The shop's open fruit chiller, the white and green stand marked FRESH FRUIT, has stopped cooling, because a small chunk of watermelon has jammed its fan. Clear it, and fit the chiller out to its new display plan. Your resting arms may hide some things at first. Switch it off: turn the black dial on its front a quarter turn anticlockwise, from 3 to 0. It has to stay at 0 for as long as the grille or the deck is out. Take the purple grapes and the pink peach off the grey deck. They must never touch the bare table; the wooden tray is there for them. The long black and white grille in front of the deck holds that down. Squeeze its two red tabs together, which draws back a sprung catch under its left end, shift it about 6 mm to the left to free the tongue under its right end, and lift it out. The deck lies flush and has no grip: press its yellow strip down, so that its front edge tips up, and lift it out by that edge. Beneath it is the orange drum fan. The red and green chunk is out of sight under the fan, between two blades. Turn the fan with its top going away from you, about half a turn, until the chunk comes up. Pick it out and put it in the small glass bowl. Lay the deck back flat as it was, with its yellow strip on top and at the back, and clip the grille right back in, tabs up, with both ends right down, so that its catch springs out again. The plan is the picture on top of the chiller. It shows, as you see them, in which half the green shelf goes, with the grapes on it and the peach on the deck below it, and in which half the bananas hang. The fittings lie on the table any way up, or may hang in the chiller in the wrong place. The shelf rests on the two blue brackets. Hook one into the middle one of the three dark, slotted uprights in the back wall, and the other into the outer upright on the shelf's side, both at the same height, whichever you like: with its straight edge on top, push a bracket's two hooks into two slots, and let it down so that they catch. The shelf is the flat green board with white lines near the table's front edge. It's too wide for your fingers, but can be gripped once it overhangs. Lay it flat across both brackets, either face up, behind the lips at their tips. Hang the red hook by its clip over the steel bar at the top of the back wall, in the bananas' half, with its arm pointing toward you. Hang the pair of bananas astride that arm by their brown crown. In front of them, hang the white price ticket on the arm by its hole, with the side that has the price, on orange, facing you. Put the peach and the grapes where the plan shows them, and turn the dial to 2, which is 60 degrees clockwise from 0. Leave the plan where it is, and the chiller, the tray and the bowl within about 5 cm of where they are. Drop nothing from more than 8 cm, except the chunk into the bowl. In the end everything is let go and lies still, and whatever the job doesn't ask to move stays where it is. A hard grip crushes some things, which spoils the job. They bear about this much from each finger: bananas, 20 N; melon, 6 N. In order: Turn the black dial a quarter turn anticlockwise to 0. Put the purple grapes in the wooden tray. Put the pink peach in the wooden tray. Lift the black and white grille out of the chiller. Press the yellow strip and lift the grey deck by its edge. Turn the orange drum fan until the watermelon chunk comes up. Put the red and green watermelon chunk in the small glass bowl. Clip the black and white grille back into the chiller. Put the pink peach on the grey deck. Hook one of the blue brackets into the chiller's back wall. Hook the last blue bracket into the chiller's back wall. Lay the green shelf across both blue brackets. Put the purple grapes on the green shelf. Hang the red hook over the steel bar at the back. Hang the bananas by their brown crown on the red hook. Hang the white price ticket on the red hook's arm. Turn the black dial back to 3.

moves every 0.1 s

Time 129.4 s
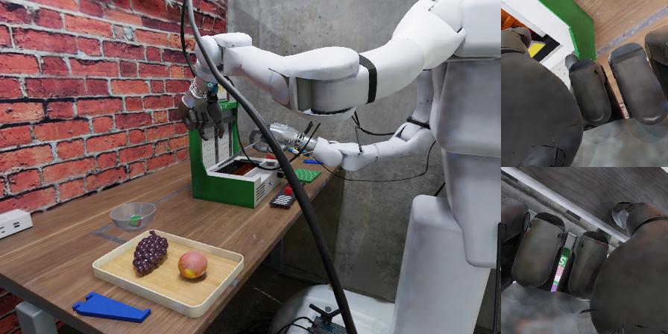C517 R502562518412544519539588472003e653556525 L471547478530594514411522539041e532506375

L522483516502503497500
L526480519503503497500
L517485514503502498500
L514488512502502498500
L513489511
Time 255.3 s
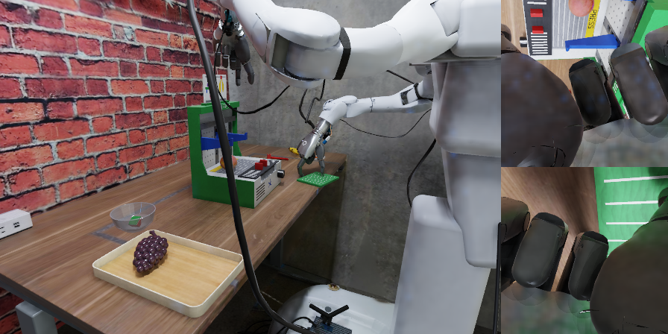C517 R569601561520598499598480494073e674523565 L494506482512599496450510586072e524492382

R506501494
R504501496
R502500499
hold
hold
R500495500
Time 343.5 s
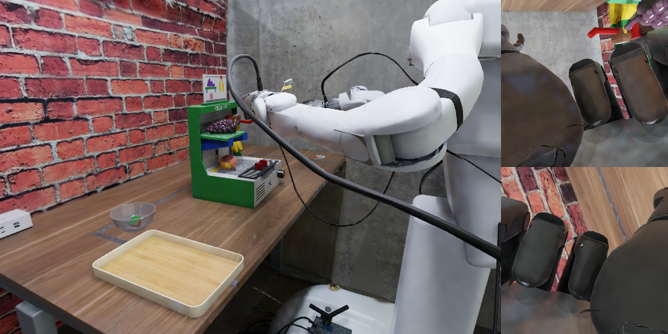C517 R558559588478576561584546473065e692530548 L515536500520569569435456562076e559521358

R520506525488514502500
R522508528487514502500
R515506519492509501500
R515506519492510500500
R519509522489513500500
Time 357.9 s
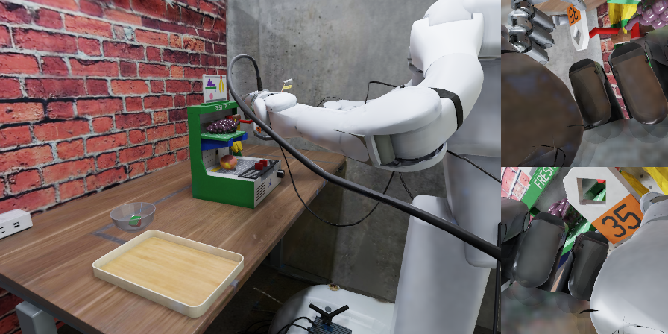C517 R510550539408501540540500592046e661525569 L515536500520569569435456562076e559521358

R495500504499501501490
R495499503
R494500502
R494500503
R494501503
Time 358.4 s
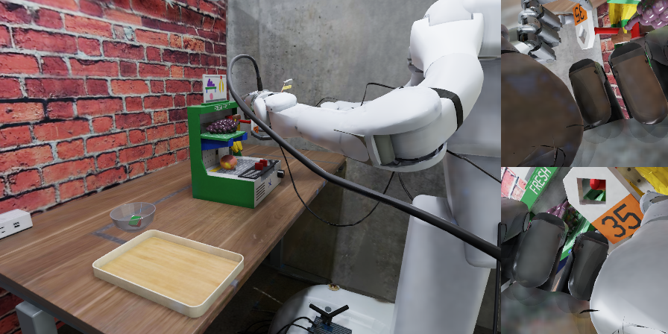C517 R507550540409501541541501591046e660527568 L515536500520569569435456562076e559521358

R494501503
R494501502
R494501502
R494502502
R494501502e494498503
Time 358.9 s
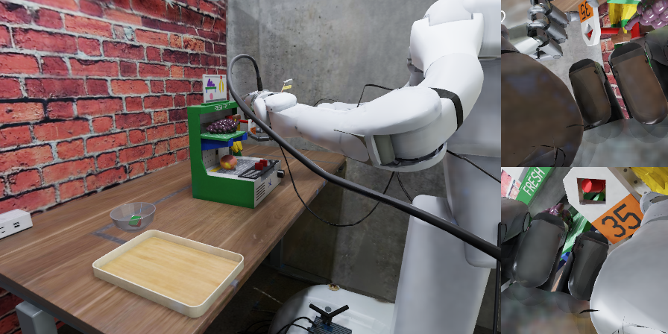C517 R504552541409501541541501591046e657528568 L515536500520569569435456562076e559521358

R494501502e494498503
R494501503
R495501503
R494500502
R493500503
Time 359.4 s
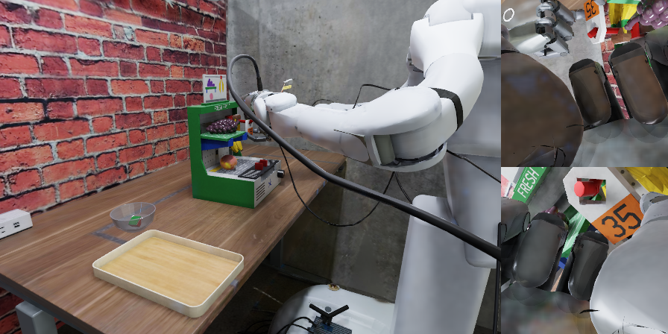C517 R501552542409501541541501591046e654528568 L515536500520569569435456562076e559521358

R494500503
R496502502
R497504501
R498504500
hold
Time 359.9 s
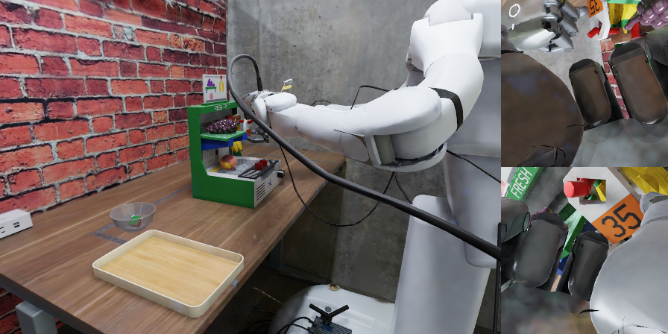C517 R500554543409501541541501591045e653529567 L515536500520569569435456562076e559521358

hold
hold
R500500499500499500522
R500500500500499500522
R500500500500500500519
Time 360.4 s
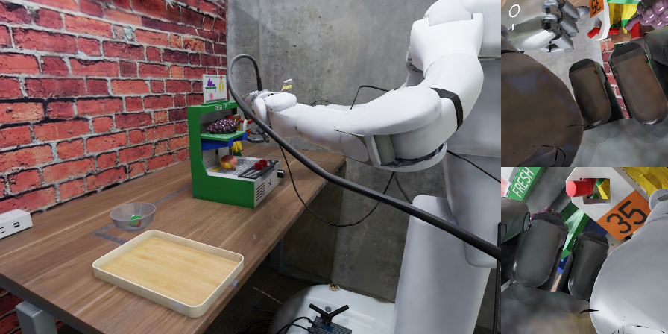C517 R500553543408500540540501592059e653529567 L515536500520569569435456562076e559521358

hold
hold
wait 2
R508500496
R514500493
R515501493
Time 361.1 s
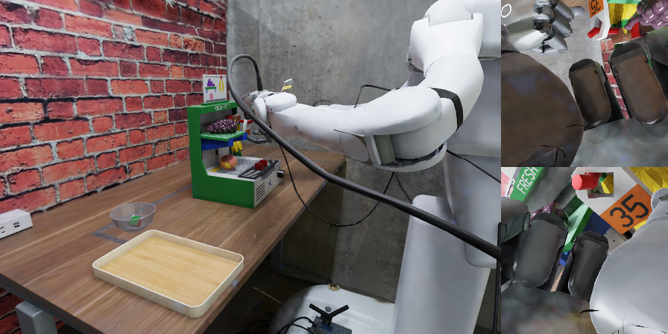C517 R503553541409500541541501591062e655528568 L515536500520569569435456562076e559521358

R509500497
R508500498
R508500498
R508500497
R507500498
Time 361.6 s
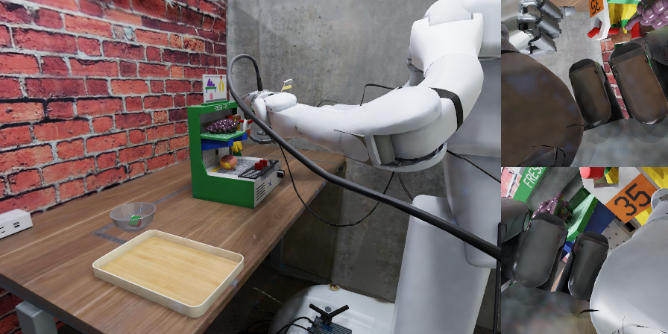C517 R506553540409500540540501591062e658527568 L515536500520569569435456562076e559521358

R507500498e504493504
R508500498e504492504
R506500497
R503500499
R502502500
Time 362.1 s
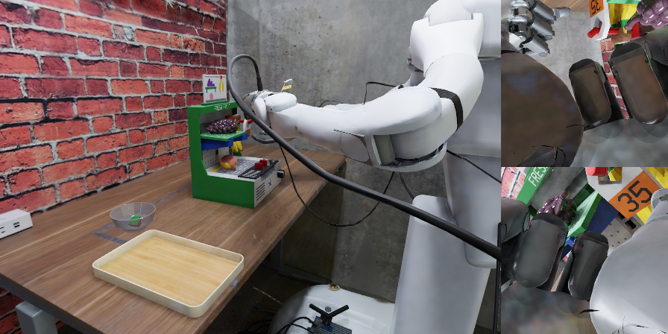C517 R509553539409500541541501591062e660525569 L515536500520569569435456562076e559521358

hold
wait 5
R513506498504502496495 L499500490497502505500
R527512496508503491495 L497500479494503510500
R530512493508503490500 L495500476493503511500
R529513492507503490495 L496502476493503512493
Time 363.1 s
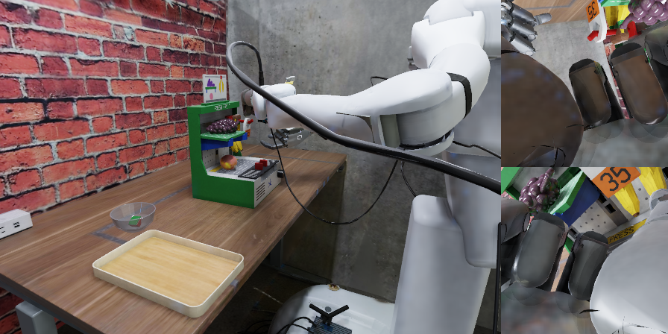C517 R519558538411507546544487589058e664519572 L515535493513576564444453568075e559515354

R529516491507502490495 L497502474493503513493
R525516492507501491500 L497501477494503511500e510495492
R523519492507501490493 L497501477493503510500e511501494
R524523491507502488493 L496500476494502511500
R522521490507501490500 L495499477494502511500
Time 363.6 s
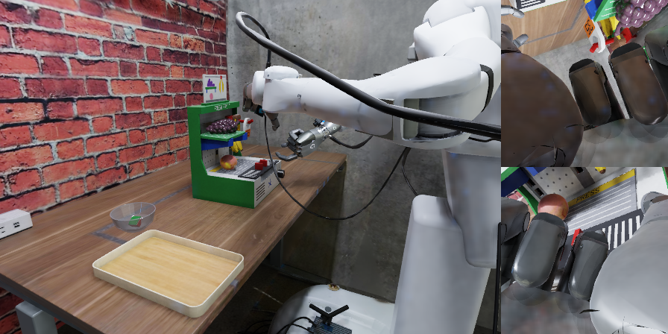C517 R531568536415517550544469584046e666517572 L513536482501584555457451576071e562511350

R518520489507500491500 L498500478494503511500
R519525490508500490500 L497500477494503512500
R518525489507500490500 L497499477494503511500
R517525489507500491500 L498499477494503510500
R516526489508499491500 L497500476494503511500e511505497
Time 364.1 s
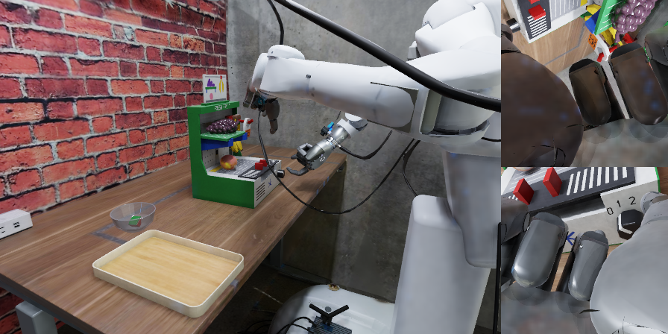C517 R540581532419525554538451579046e663524569 L512536471487588546471452583071e566509347

R516527489508499491500 L497500476494503511500e511507497
R502522495505499494500 L497498475494503512500
R489517501503500497500e478503502 L497498476494503512500
R484512507e478498505 L498497479495502510500
R489505504 L499498488497501506500
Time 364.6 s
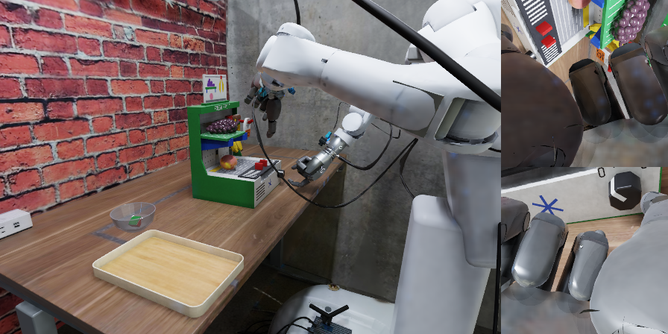C517 R541592530422528556532441574046e654529568 L510536460471588537485457589071e570512346

R495501502 L500499490498501505500
L500500489497502505500
L500499490497502505500
L499499492498501505500
Re494495504 L500500492498501504500
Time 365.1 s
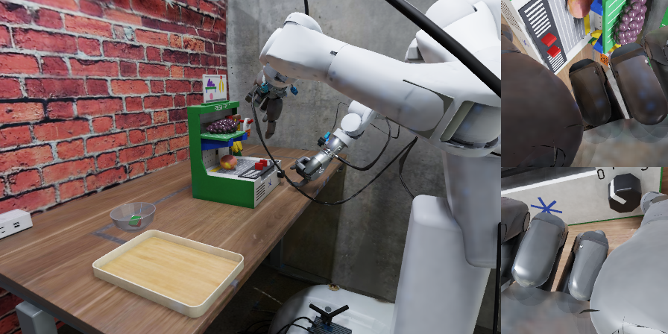C517 R540592530422528556532441574046e653529568 L509535454464587534491460591071e572513346

Re494495505 L500500492498501504500
R499499502 L500500493498501504500
L500499494498501503500
L500500496
L500500499
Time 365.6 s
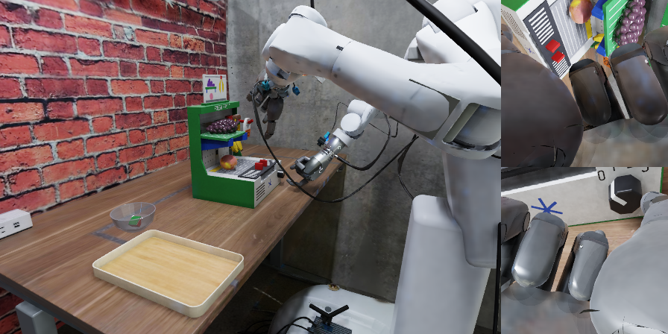C517 R540592531422527556532441574046e652528569 L509535452460586532494462592071e573513345

hold
hold
R495502504503500498500
R491503507506500497500
R491501505504500499500
